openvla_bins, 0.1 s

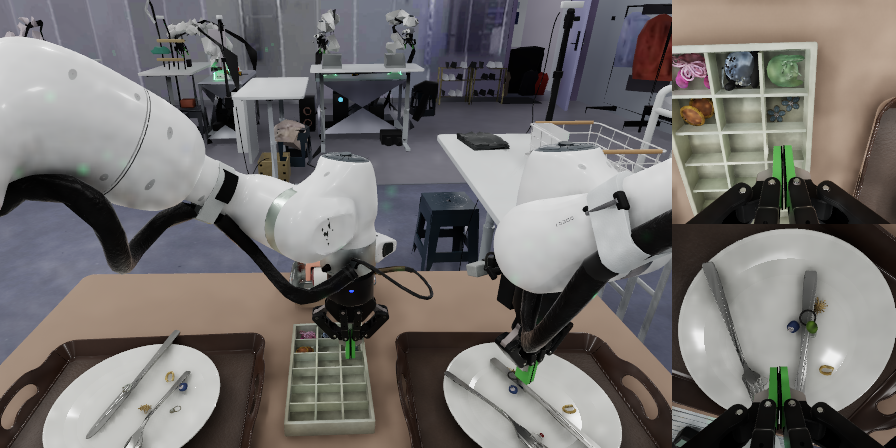R 285 223 649, 1 90 44, 90 -20 38, 4. L 25 217 753, 1 90 43, 100 -1 0, 5. Camera 572, -1 -90 -44

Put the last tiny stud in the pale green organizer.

128 128 128 128 128 128 1 128 131 128 128 129 128 0
